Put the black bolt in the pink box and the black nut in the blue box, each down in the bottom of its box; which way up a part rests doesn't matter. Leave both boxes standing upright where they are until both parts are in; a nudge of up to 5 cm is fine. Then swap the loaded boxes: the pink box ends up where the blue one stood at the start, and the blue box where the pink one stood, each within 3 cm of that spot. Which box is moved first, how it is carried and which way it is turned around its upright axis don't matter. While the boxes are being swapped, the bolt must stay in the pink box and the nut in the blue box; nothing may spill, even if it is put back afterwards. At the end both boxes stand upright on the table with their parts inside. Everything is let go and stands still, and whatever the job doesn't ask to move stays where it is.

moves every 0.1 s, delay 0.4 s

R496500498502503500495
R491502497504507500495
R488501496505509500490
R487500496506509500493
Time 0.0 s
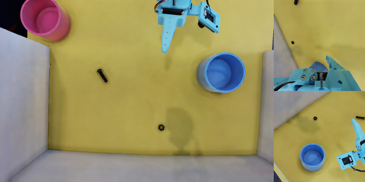C592 R513599270505581442522556580114

R485500495506510500488
R485500494506510500491
R483501493507510500485
R482500493508511499490
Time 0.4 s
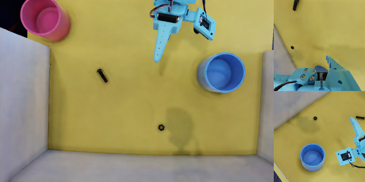C592 R510600268500585448529550581104

R481500492509511499483
R479500491508511499488
R477500491509511498480
R476500490509511498486
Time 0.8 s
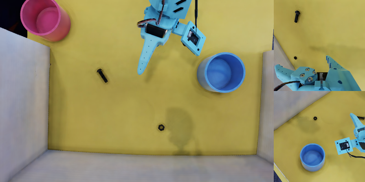C592 R505600266494589455539543581090

R476500490510510497479
R476500491511509496486
R477500492510509497480
R480500494508507497487
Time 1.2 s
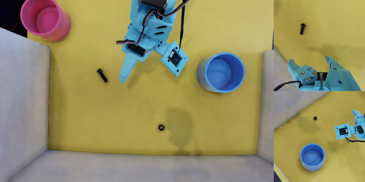C592 R496600260490594466552534578068

R487500497506505498492
R489500498505504498489
R489500498505504498490
R489499498505503498494
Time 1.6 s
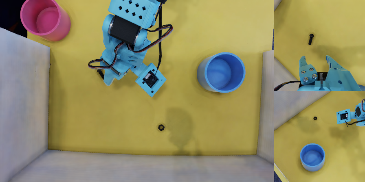C592 R487600255491598482563519575041

R491499499504503498500
R492499500503503498493
R492500501504503498493
R492499500504503498495
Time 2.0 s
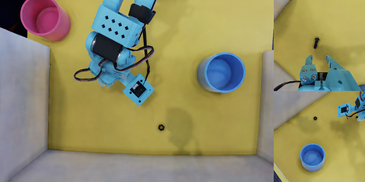C592 R483600253493599488567513573030

R492499500503503499500
R494499501
R497499503
R498499504
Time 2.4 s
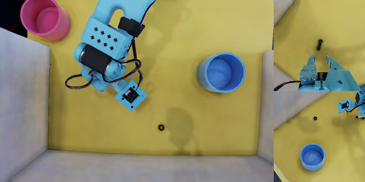C592 R480600252495600493569509572024

R498499504
R498499504
R498499504
R499500502
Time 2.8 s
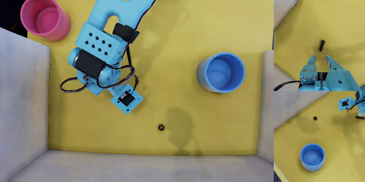C592 R479600251495600493569509572023

hold
hold
hold
hold
hold
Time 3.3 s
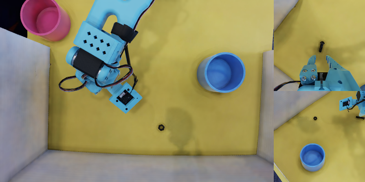C592 R479600252495600494570508571023

R497508503500508499500
R495518505500516499500
R495523505500516499500
R497524505500512499500
R498518503500508499500
R500512502501504499500
R500507500500502500477
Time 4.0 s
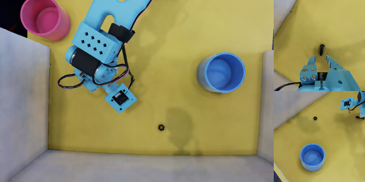C592 R477604253495600494578508562023

R500503501500501500477
R501502501500501500489
R501502501500501500494
R500502501500501500494
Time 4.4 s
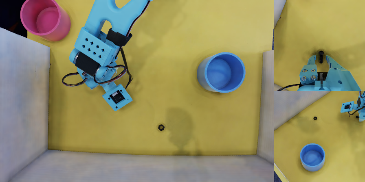C592 R476610254495600495583507556017

R501502501500501500494
R499493501500497500494
R497484502500493501494
R494480503499491502494
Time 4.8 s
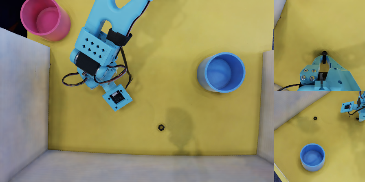C592 R476610254495600494583507556007

R491479503497491503494
R494487501498495502494
R497493498498498501494
R499496498
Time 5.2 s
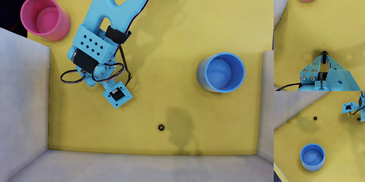C592 R476608255496600496580505559007

R500497498
R500497498
R500497498
R499497499
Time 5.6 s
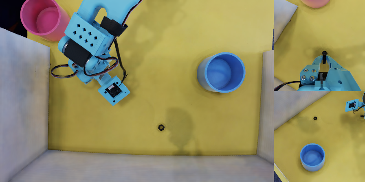C592 R474604256495600495577507563007

R500498499
hold
hold
hold
hold
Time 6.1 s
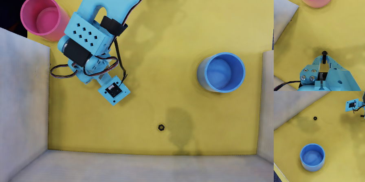C592 R474604256494600494577508564007

R494496507500496501494
R488493513501493502494
R482489520501491502494
R480488524502488503494
R487492516501493502494
R488493516502493501494
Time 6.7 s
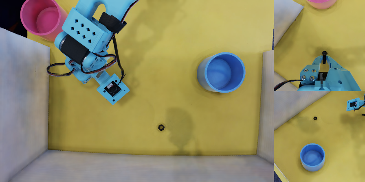C592 R472602257492599492573511568007

R482489521503488502494
R486491516501494502494
R486490514501493503494
R481487520503487503494
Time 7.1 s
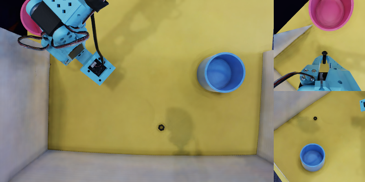C592 R465597264490599493561512578007

R484491516502493502494
R486496515503492501494
R482496519504486501494
R483508517504487501494
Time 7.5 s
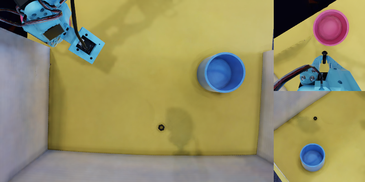C592 R457591273485599494545513589007

R490522511504486499494
R495526506503489498494
R500525503502494497494
R502521501501495498494
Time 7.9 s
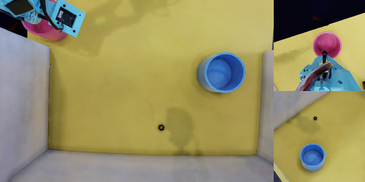C592 R451590279484599496528509595007

R502518501501496498494
R501515501501497498494
R501510501
R502509501501498498494
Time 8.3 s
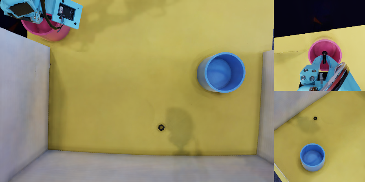C592 R449598280485599496517506598007

R501510501501497498494
R501511501501498498494
R501510501501498499494
R501510501
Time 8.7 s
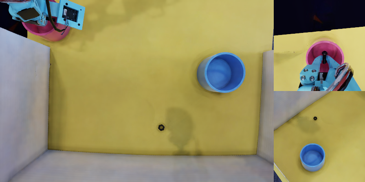C592 R449602280486599497513505599007

R502509501501499498494
R502506501501499498514
R501504501500499499510
R501503500500500500507
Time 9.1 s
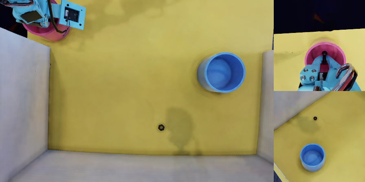C592 R449604280487599497510504599007

R501503500
R501503501
R501502500
hold
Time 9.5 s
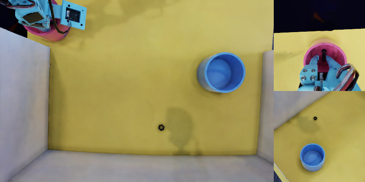C592 R449606280488599497509504600017

hold
hold
hold
R500491500
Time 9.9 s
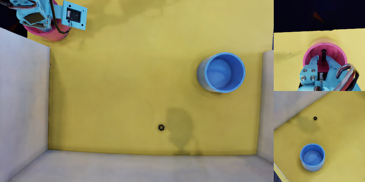C592 R450606280488599497509504600017

R499481500500499501500
R502470498500497502500
R503462496499495504500
R511473490499491504500
R518485485499487504500
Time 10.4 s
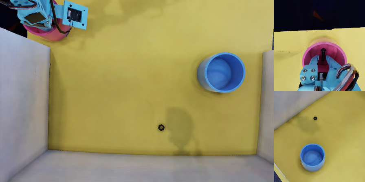C592 R451605281490599498509503600017

R526496482499483503500
R528501481499482503500
R518502488500489501500
R515502488499489502500
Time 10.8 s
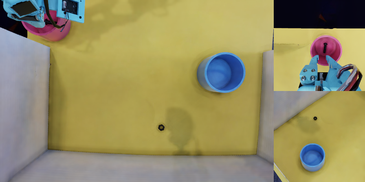C592 R455593278486599496498504600017

R522502483498483503500
R527502479498480503505
R525503479498481502505
R524503479498481502500
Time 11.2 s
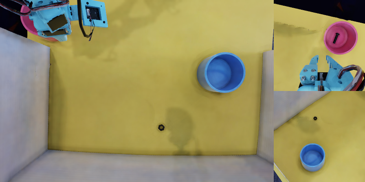C592 R463594272484598491479505598017

R524503479498481502500
R525503479498481502500
R525503478497481502500
R525503477497480502500
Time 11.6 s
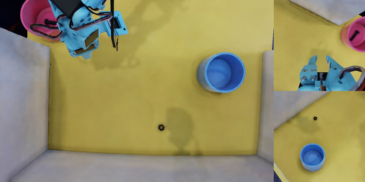C592 R473596264484598485456506589021

R525504477498480502500
R525504475497481502500
R525503473497482502500
R515501483498489501500
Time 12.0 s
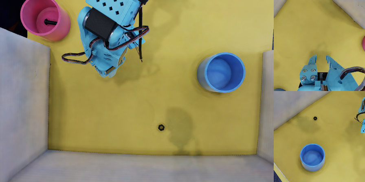C592 R483597255486596477433508574021

R515501482498489501506
R520502475496486502506
R519502479497488501500
R515501482497490501500
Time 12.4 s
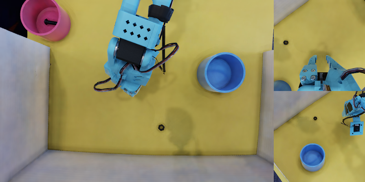C592 R493599246491596472417508555021

R514501482497491501500
R514501485498492501500
R511500488499493501500
R509500489499494501500
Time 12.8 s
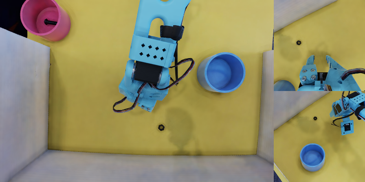C592 R501600237494594467409509540027

R506501494500496501500
R505501496500497500500
R506500495500497500500
R506499495500496501500
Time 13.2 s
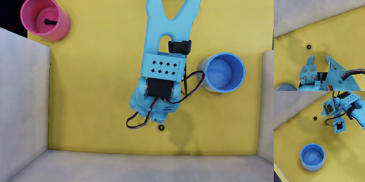C592 R505601232496593463406509532027

R506500494499496501500
R506500494499497500500
R505500496500497500500
R503499498
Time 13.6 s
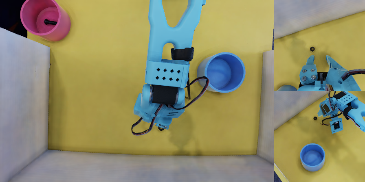C592 R507601230497593463404509528027

hold
hold
hold
hold
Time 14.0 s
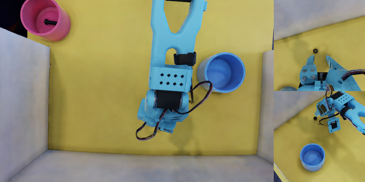C592 R508601228498592462404509526027

hold
hold
hold
R504506494499499500500
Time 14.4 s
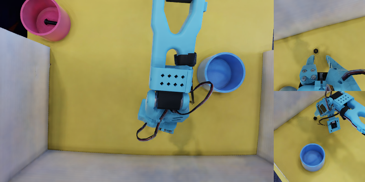C592 R509601228498592462404509525027

R507513488498497500500
R506517490
R504516492499500499500
R502512495
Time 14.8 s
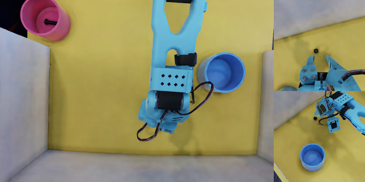C592 R509602227499592462403509524027

R500508497
R500503498499501500474
R500501499500501500474
R500501499499501500485
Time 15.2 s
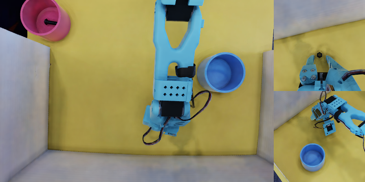C592 R511609225500593463403508522027

R500501499499501500489
R500500499499501500489
R500500500500501500489
R501494502501502499490
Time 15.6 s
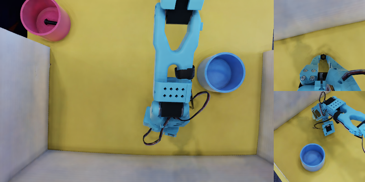C592 R512610224500592461403509521013

R503487504501504498490
R505486507502505498490
R506486508502504498490
R503493506502503499490
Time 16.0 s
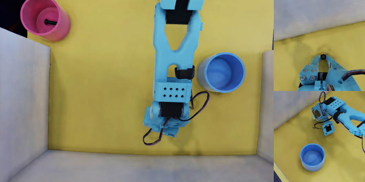C592 R512610224500592461403509521013

R500498502
hold
hold
hold
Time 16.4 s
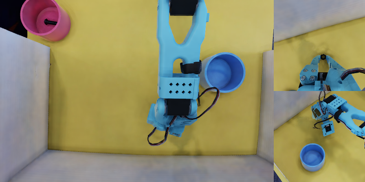C592 R514604226501593462404511526013

R502492503501503499490
R505486505501505498490
R514483511503506496490
R521486520507507495490
R518491516505505496490
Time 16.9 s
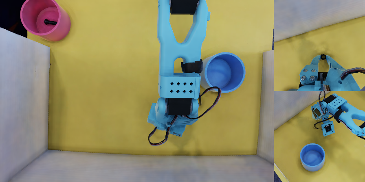C592 R514604227501594465405511528013

R518493517505504497490
R522494523509506497490
R522493521508505497490
R521494521507504498490
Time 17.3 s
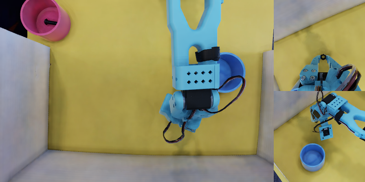C592 R520598232504595470408515537013

R524493524508504499490
R518494517506502499490
R517495517506502500490
R522495522508505501490
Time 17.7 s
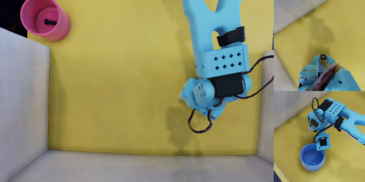C592 R529595241506598481413514547013

R516496514504502500490
R510505508503502500490
R512511511505505501490
R509508508503503501490
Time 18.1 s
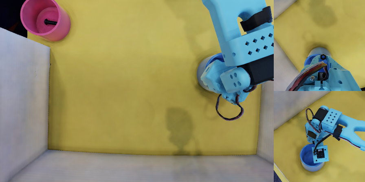C592 R536594249505600492415508552013

R503512502502502501490
R501516501502503501490
R501517502502503501490
R501513501501503500490
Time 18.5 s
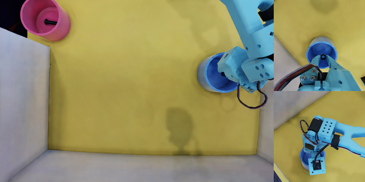C592 R542595255504600497418504556013

R500510501
R501509501501501500490
R501508500501502501490
R500508500
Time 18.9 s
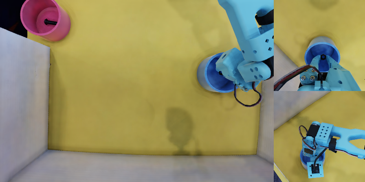C592 R542600255503600499420503560013

R500508499500502500490
R500508500
R500505500501501500514
R500502500500500500511
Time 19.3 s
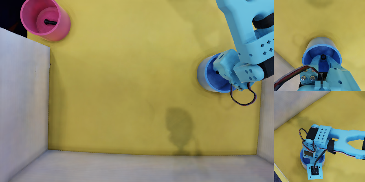C592 R543604255502600500421502562013

R500501500500500500508
hold
hold
hold
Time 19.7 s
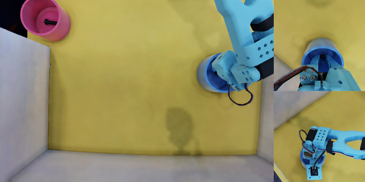C592 R542606255502600501422501563018

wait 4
R500492500499501499500
R499482500498502499500
R495472504496504498500
R491466507495506497500
R487473512495507497500
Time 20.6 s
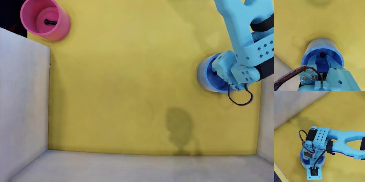C592 R543606255502600501422501563022

R484483514495508497500
R487494511497506498500
R493500505497504498500
R495502503498503499500
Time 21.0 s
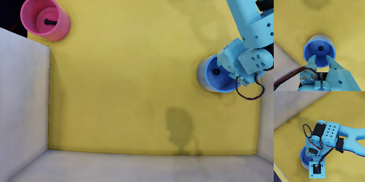C592 R541595257505600495426507567022

R496500501
R498499499
R499499498
hold
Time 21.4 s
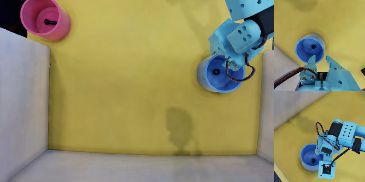C592 R536593262507599491431511571022

hold
hold
hold
hold
R500508500500500500500
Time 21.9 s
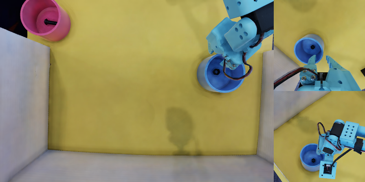C592 R536593262507599491431512572022

R500518501502500501500
R500522502
R501521501502500501500
R501515500
R502510501501499501500
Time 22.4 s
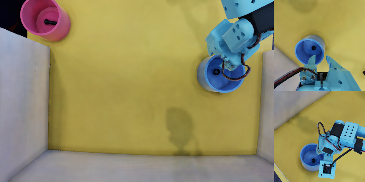C592 R536595261508599489432513572022

R501506501501499500478
R500503502502500501478
R500502502501500501489
R500502502501500501495
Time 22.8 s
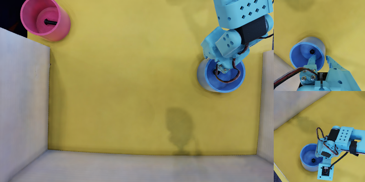C592 R536601260508599490432513572022

R500502502501500501495
R500502502501500501495
R500494501
R500486500500500500495
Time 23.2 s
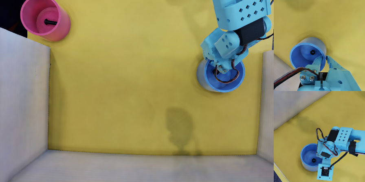C592 R536602260508599490432513572006

R500483500
R501480496497500499495
R502486496496500498495
R502493497497500498495
R501496498
R501496498
